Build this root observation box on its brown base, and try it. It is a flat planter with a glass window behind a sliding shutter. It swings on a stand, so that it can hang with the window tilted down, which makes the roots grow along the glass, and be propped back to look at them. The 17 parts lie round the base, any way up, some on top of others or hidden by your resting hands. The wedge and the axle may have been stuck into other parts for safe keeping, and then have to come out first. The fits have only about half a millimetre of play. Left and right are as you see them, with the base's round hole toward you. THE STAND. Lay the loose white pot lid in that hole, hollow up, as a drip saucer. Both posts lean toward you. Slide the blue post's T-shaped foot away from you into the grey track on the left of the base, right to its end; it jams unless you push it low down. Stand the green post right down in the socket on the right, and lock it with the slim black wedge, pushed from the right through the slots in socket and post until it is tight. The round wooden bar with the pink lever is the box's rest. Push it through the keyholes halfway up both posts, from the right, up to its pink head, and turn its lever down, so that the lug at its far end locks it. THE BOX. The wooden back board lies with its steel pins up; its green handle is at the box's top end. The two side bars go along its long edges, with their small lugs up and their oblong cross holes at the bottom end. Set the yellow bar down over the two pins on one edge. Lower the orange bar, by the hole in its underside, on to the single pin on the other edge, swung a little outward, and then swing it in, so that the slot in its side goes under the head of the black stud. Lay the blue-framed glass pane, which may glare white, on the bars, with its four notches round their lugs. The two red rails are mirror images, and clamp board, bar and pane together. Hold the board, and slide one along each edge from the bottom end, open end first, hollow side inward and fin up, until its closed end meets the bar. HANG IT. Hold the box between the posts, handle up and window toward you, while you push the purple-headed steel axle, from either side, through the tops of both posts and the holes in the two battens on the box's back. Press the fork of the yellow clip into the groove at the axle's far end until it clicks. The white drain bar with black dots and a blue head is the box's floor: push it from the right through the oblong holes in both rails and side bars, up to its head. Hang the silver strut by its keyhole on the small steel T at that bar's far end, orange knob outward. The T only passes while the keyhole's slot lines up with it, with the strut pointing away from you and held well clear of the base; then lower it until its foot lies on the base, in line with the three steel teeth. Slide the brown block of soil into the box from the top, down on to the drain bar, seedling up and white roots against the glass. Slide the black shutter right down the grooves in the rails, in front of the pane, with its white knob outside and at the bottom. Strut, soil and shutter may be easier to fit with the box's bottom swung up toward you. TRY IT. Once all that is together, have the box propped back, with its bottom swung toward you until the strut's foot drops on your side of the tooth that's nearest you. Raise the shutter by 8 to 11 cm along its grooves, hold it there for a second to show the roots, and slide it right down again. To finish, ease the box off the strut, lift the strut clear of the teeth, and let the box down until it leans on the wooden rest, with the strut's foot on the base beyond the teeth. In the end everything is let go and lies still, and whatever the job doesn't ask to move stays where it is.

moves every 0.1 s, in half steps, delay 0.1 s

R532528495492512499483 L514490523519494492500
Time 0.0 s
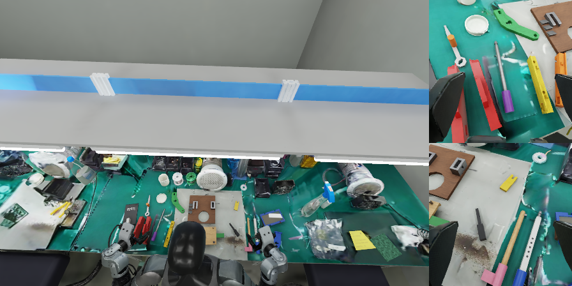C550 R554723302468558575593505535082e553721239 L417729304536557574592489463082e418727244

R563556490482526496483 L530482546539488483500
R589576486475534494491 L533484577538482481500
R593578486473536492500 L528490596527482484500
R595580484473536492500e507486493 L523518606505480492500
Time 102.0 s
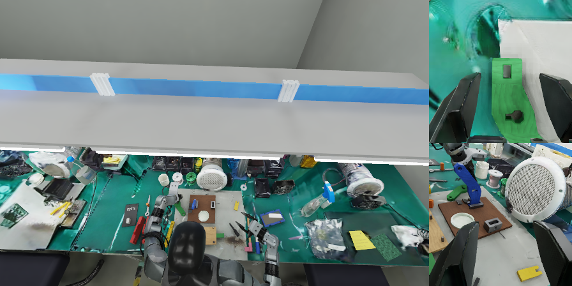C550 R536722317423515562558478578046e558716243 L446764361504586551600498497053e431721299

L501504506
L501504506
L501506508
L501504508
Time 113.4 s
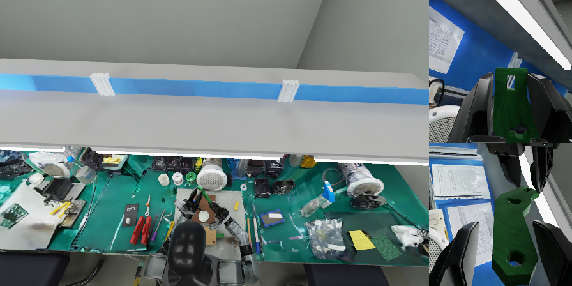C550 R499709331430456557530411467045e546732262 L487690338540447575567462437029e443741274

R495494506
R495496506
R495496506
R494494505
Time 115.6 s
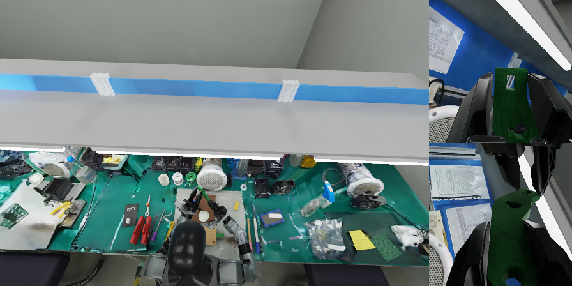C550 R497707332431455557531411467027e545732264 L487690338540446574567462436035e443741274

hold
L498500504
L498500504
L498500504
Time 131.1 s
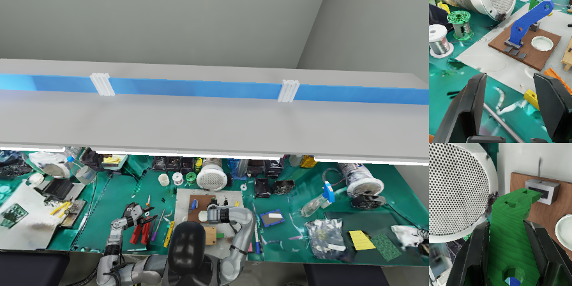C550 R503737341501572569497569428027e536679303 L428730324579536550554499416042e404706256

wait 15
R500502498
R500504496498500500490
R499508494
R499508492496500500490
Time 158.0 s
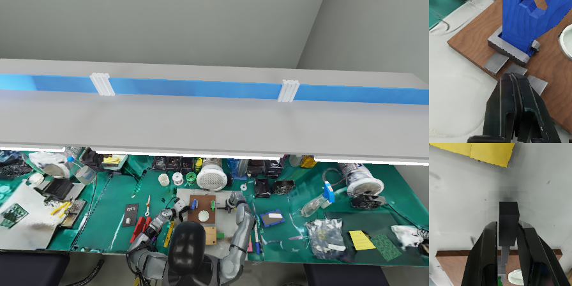C550 R525763340479598498498498400014e536691304 L468764342568555548557500418000e418726280

R499486516506500499490 L500506496
R499484516506500499490 L500506496
R500484518506500499490 L500506496
R500484518506500499490 L500506496
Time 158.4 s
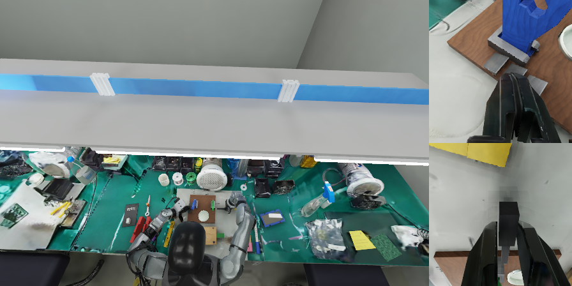C550 R525763340479598498498498400014e536691304 L468764342568555548557500418000e418726280

R500484520508502499490 L500506496
R499486516506500499490 L500506496
R499486516506500499490 L500506496
R500484518506500499490 L500506496
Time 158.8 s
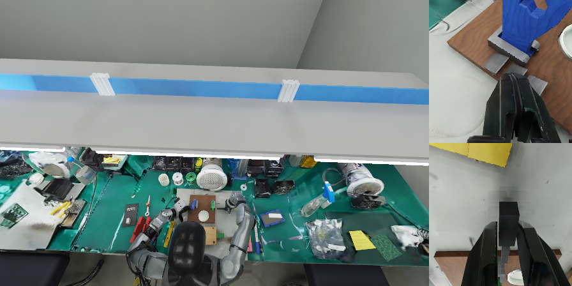C550 R525763340479598498498498400014e536691304 L468764342568555548557500418000e418726280

R499484516506500499490 L500506496
R499486516506502499490 L500506496
R499486516506500499490 L500506496
R500484518506502499490 L500506496
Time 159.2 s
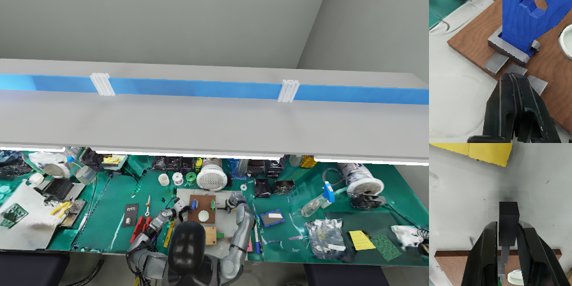C550 R525763340479598498498498400014e536691304 L468764342568555548557500418000e418726280

R500484518506502499490 L500506496
R500486518506502499490 L500506496
R499484516506500499490 L500506496
R499484516506500499490 L500506496
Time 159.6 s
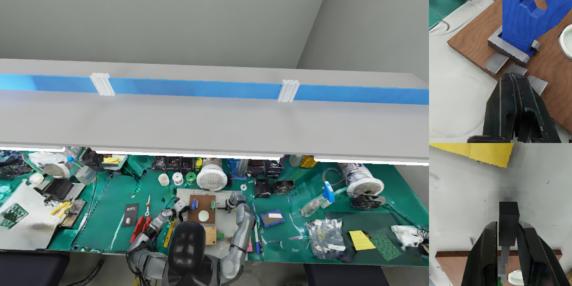C550 R525763340479598498498498400014e536691304 L468764342568555548557500418000e418726280

R497486516506500499490 L500506496
R498478524510500499490 L500506496
R497470532514500499490 L500506496
R497470530512500499490 L500506496
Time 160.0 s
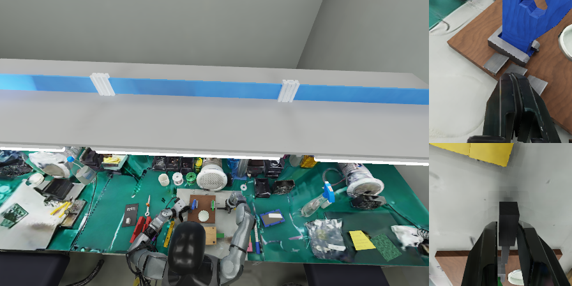C550 R525763341479598499498498400014e536690304 L468764342568555548557500418000e418726280

R500476524510502499490 L500506496
R503484516506502497490 L500506496
R503486514 L500506496
R503488514504502500490 L500506496
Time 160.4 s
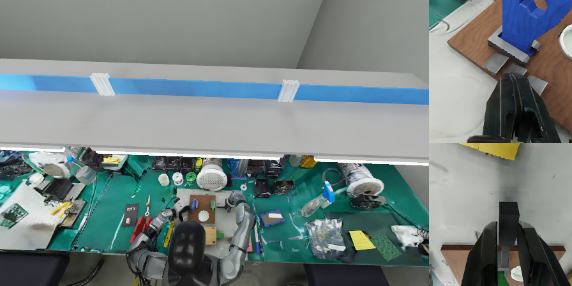C550 R524762342479598500498500400014e536690304 L468764342568555548557500418000e418726280

R501490512 L500506496
R503488514 L500506496
R499490512 L500506496
R501490510502500500490e490494503 L500506496
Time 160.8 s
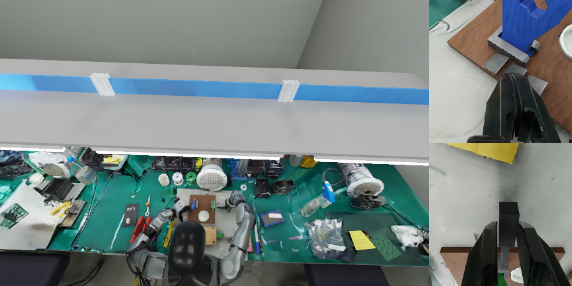C550 R525762341479598500498500400014e536690304 L468764342568555548557500418000e418726280

R503490510e490494503 L500506496
R501488514 L500506496
R502484518506502499490 L500506496
R500482520506502499490 L500506496
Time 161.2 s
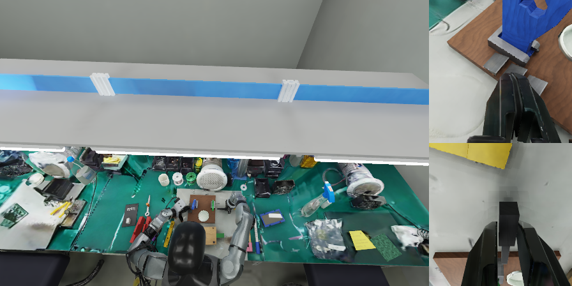C550 R525764340480598498499498400014e535690305 L468764342568555548557500418000e418726280

R498482520508502499490 L500506496
R498482518508502499490 L500506496
R497484516506502499490 L500506496
R502484518506502499490 L500506496
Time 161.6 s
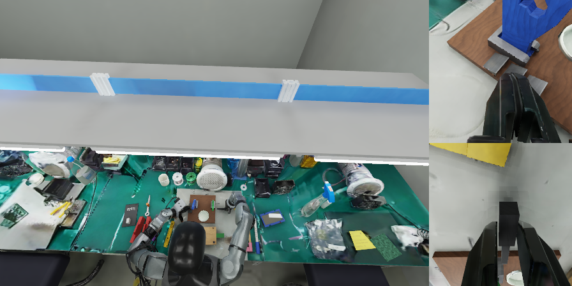C550 R525764340480598498499498400014e535690305 L468764342568555548557500418000e418726280

R502482520506502499490 L500506496
R500484520506502499490 L500506496
R500484518506502501490 L500506496
R500486518506502501490 L500506496
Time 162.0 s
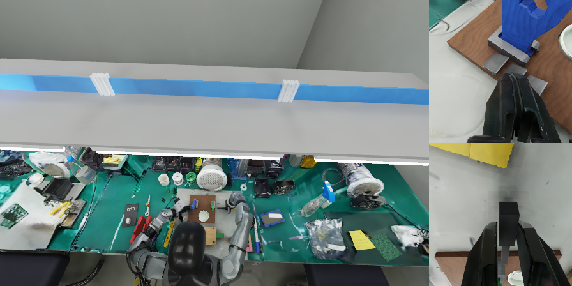C550 R525763340480598498499498400014e535690305 L468764342568555548557500418000e418726280

R499486516506502501490 L500506496
R499486516506502499490 L500506496
R497486516506502499490 L500506496
R499484516506502499490 L500506496
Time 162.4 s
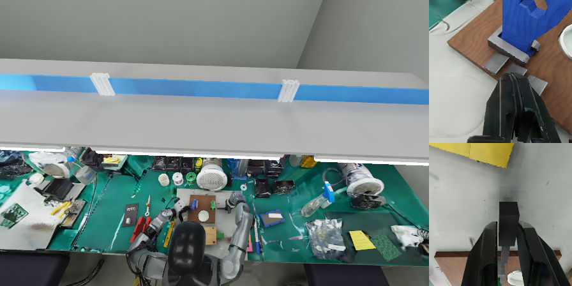C550 R525763340480598498499498400014e535690305 L468764342568555548557500418000e418726280

R500484518506502499490 L500506496
R498484518506500501490 L500506496
R500482520508502501490 L500506496
R498484518506502501490 L500506496
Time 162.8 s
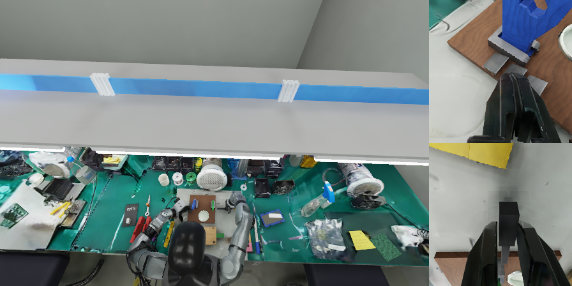C550 R525763340480598498499498400014e535690305 L468764342568555548557500418000e418726280

R497486516 L500506496
R500484518506502499490 L500506496
R498484518506502499490 L500506496
R497486516506502499490 L500506496
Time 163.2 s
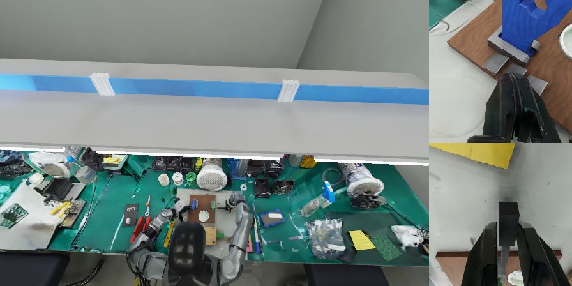C550 R525763340480598498499498400014e535690305 L468764342568555548557500418000e418726280

R497484516506502499490 L500506496
R497484516506500501490 L500506496
R500484518506500501490 L500506496
R500482520508500499490 L500506496
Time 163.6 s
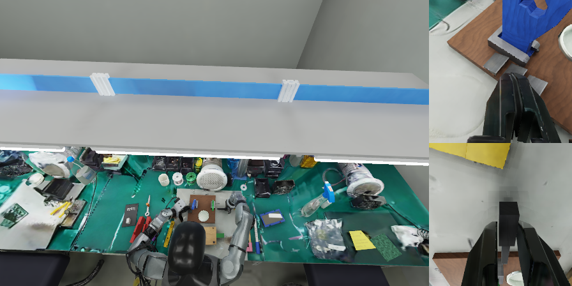C550 R525763340480598498499497400014e535690305 L468764342568555548557500418000e418726280

R500484518508502499490 L500506496
R499486516506502499490 L500506496
R502484518506502499490 L500506496
R502482520506502499490 L500506496
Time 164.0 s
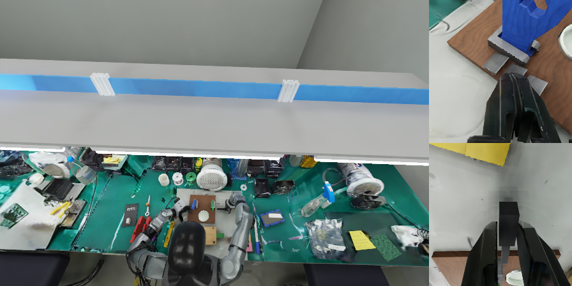C550 R525764340479598498499498400014e535690305 L468764342568555548557500418000e418726280

R502484518506502499490 L500506496
R500484518506502499490 L500506496
R500484518506502499490 L500506496
R500484518506502499490 L500506496
R498486520506502499490 L500506496
R496488522506502499490 L500506496
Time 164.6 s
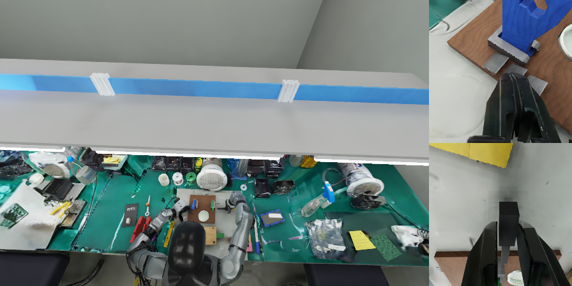C550 R525763340480598498499498400014e535690305 L468764342568555548557500418000e418726280

R494490523506502499490 L500506496
R494490523506502499490 L500506496
R494490525506502499490 L500506496
R496488522506502499490 L500506496
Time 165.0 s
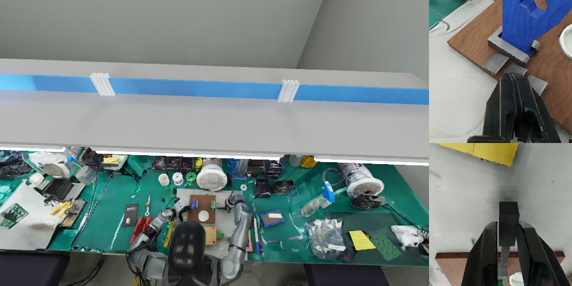C550 R524764341481598498499498400014e534691305 L468764342568555548557500418000e418726280

R496488522508502499490 L500506496
R494488523506502499490 L500506496
R494490525506502497490 L500506496
R494488527506502497490 L500506496
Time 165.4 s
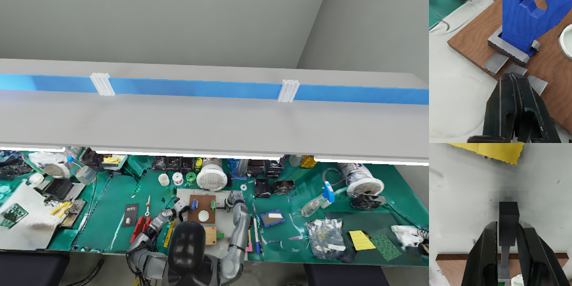C550 R524765342481598498499498400014e533693305 L468764342568555548557500418000e418726280

R496488524508504499490 L500506496
R496486522506504499490 L500506496
R496486520506502499490 L500506496
R498484520506502499490 L500506496
